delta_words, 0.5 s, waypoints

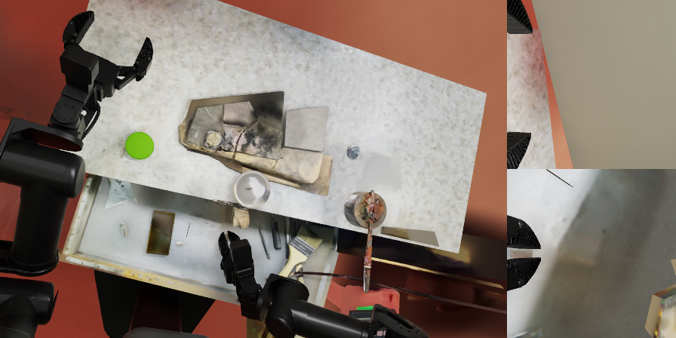R 172 1063 -177, -10 86 49, 98 0 20, 10. L -91 758 313, 34 29 90, 93 4 -36, 105. Camera 860, 23 97 3, 97 -23 0

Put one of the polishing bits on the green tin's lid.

R left 2 up 66 away 3 ccw 1 close 7
